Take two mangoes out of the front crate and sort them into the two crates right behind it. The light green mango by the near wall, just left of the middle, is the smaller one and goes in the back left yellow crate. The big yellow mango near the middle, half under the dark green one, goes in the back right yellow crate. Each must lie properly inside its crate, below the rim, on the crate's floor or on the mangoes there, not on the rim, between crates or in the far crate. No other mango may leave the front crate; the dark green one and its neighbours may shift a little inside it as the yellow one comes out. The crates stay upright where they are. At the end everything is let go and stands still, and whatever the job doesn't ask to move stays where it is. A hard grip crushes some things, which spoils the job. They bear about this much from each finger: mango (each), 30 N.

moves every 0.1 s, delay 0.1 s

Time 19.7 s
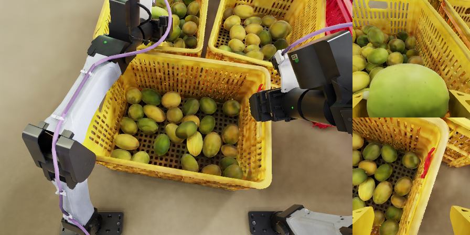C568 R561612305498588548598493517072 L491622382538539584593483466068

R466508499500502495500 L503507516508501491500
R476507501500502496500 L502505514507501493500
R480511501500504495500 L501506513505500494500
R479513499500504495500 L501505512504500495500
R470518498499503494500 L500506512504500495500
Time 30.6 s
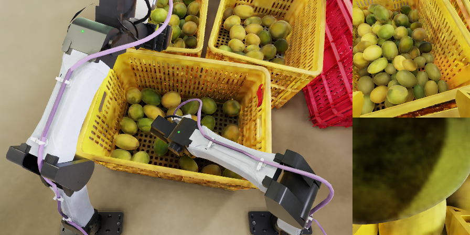C568 R520679295519596519595478521059 L487612363528561574594499465086

R514426497500502509500 L499498499
R517425501502501509500 L499498500
R523426504503501507500 L499498499
R530420509505501508500 L499498499
R527432506506501506500 L499498499
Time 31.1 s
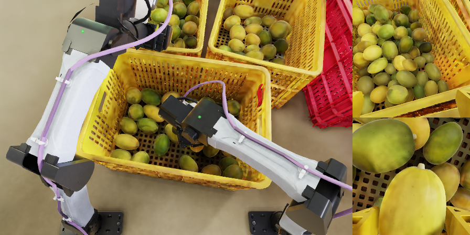C568 R523660298508598519598488518059 L487612363528561574594499465086

R531429508508500506500
R533428510509500506500
R539422520512501507500
R534435513511501505500
R536435512512500505500
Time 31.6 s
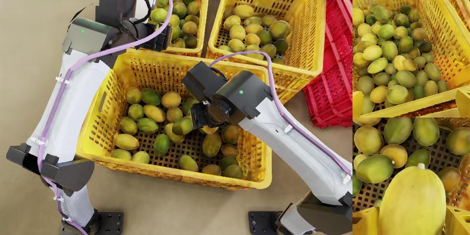C568 R533638309500596528599496512059 L487612363528561574594499465086

R539436514514500504500
R544430523517500505500
R537442517514501504500
R539445517514500503500
R540448519514500502500
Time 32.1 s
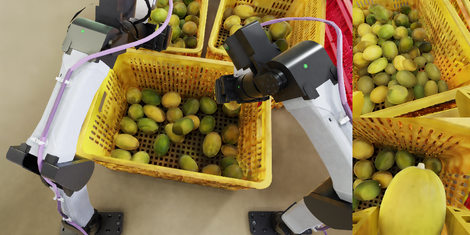C568 R546623319497592540600499509059 L487612363528561574594499465086

R541451522515500502500
R542458525514501501500
R535469523511499500500
R519475515508497501500
R520477515509498501500
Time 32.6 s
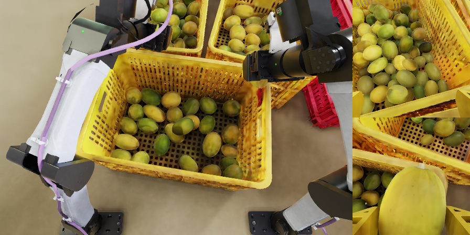C568 R561612329498586551600499506059 L487612363528561574594499465086

R522478514509498501500
R525477516510499502500
R520476517511499502500
R513475517512499502500
R508475516512498502500
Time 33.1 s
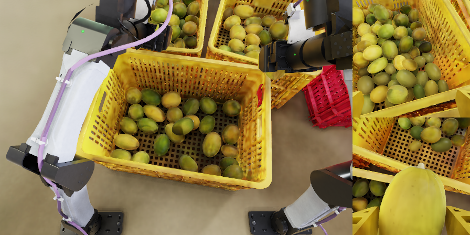C568 R571612334499586551600498505059 L487612363528561574594499465086

R508475515512499503500
R509475513512499503500
R507475512511499502500
R505475511511499502500
R504476511511499502500
